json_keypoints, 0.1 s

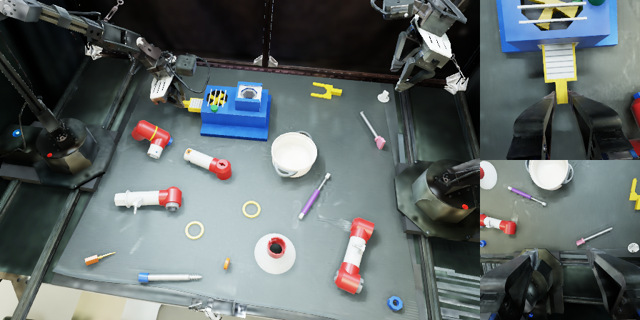R 142 -298 276, -14 33 -93, 99 -4 -17, 63. L 215 223 39, 1 -41 -91, -100 -3 0, 13. Camera -426 -59 777, 53 9 -84, 15 -99 -2
{"right": {"points": [159.2, -338.2, 387.7, 101.2, -296.7, 282.7, 182.6, -299.8, 269.0]}, "left": {"points": [213.3, 273.0, 148.5, 198.3, 222.7, 39.3, 231.5, 223.6, 39.4]}}

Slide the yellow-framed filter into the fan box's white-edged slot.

{"right": {"points": [159.1, -338.2, 387.7, 101.2, -296.7, 282.6, 182.6, -299.9, 269.0]}, "left": {"points": [214.0, 261.1, 148.4, 205.8, 211.0, 39.3, 225.8, 211.5, 39.3]}}
